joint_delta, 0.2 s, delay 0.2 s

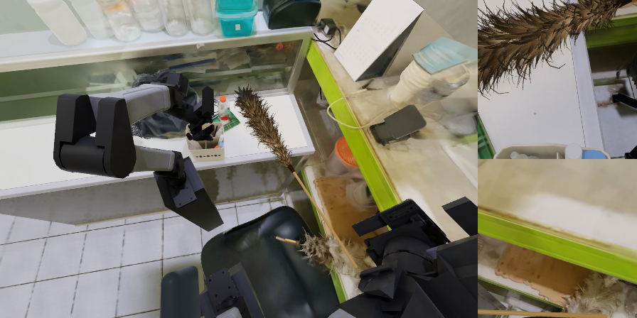R joints -1 72 72 -41 -1 -1, 339 -214 383, 76 0 -65, 0 -100 0, 74. L joints 54 66 30 -38 42 74, 181 323 187, 66 -22 -72, -41 -91 -9, 73. Camera 87 -91 778, 21 39 -90, 88 -47 0

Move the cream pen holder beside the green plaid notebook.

L484514673233319507499
